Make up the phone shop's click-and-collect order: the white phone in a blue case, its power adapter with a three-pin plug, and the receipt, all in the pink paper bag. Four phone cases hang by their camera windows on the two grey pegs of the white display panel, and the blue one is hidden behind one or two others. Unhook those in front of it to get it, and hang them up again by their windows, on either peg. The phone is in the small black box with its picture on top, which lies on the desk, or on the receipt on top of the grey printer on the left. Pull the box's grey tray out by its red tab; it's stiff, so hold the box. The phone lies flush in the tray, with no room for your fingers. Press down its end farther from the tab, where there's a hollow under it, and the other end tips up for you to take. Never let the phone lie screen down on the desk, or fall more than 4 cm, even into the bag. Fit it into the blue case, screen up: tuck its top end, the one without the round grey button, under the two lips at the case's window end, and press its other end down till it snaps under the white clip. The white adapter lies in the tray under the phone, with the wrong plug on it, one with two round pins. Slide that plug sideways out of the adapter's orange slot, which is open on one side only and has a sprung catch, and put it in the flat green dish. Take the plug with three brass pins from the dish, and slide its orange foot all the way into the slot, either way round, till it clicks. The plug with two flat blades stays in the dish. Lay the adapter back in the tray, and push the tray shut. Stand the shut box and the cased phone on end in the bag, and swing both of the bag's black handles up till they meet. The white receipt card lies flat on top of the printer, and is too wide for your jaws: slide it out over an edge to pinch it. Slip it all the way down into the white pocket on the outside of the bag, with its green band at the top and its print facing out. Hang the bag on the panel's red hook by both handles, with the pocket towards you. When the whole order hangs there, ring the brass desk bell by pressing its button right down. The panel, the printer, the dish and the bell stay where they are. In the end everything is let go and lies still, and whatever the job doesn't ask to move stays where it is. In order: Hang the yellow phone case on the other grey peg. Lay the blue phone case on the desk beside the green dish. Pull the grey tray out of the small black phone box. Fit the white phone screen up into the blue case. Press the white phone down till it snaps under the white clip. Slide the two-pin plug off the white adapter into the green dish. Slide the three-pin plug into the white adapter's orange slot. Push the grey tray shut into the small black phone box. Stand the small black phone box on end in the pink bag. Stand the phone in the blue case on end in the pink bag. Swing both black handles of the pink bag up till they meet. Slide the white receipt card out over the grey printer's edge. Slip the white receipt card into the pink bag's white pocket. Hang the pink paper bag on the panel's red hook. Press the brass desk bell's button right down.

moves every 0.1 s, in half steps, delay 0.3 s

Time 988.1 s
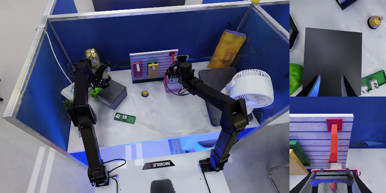C557 R549680427487535593599500514050 L441702403540587530584478449031

R500494498
hold
hold
hold
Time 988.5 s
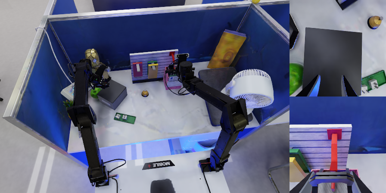C557 R549677427487532594599500513050 L441702403540587530584478449031

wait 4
R499502516
R496502532
R495506544
R497514544
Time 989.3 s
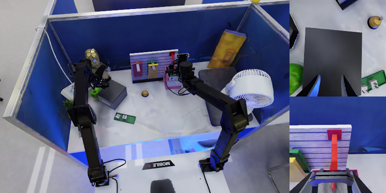C557 R548677427487531594599500513050 L441702403540587530584478449031

R497526536
R494532529
R494532521
R493526517
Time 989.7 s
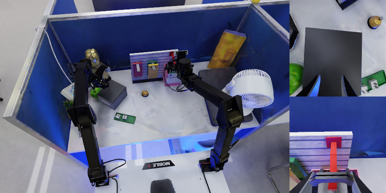C557 R548678435488530595599500513050 L441702403540587530584478449031

R495520512
R497520508
R496518506
R498516504
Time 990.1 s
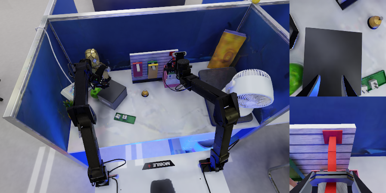C557 R547682437488532594599499513050 L441702403540587530584478449031

R498512504
R498510504
R498510504
R500510504
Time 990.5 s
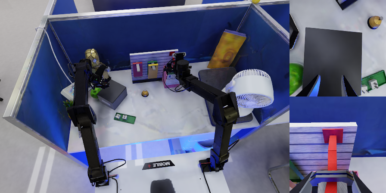C557 R547684437488531594599500513050 L441702403540587530584478449031

R500506502
hold
hold
hold
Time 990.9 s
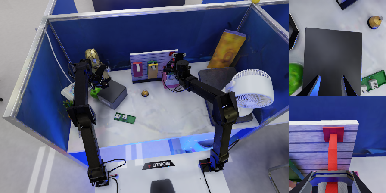C557 R547685438487531594599500513050 L441702403540587530584478449031

R498502500498498500521
R500502500498498500521
R500502500498500500518
R501530492490500497500
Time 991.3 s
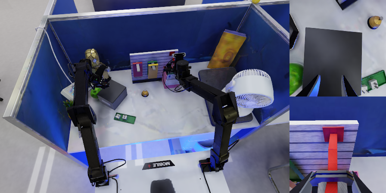C557 R547684438487531594599500513052 L441702403540587530584478449031

R501534492488500495500
R502528494490500497500
R502518498494500498500
R502504478
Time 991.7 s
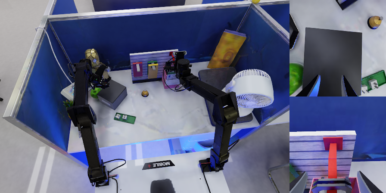C557 R547682438487529595599501513070 L441702403540587530584478449031

R507494457
R503480430
R502470416
R472506418496500500500
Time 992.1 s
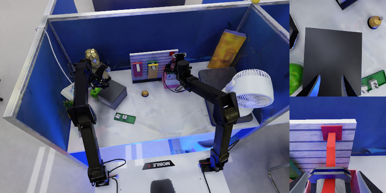C557 R548685434487533594599500514070 L441702403540587530584478449031

R442540428490502499500
R421572436486502499500
R419582440484504499500
R418588456482504499460
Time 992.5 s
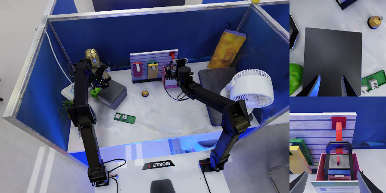C557 R543685419486535593599500515070 L441702403540587530584478449031

R413588468482504497460
R409586489484506497460
R406584503484506499463
R411580517484506499475
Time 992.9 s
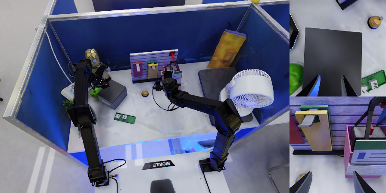C557 R526701409487545588599500515038 L441702403540587530584478449031

R417578522484504497492
R435562521488504497500
R453548514490504497500
R479524508494504498500
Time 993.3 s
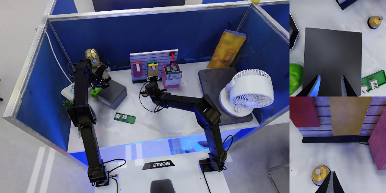C557 R507716412488554583599501513000 L441702403540587530584478449031

R496508502
hold
hold
hold
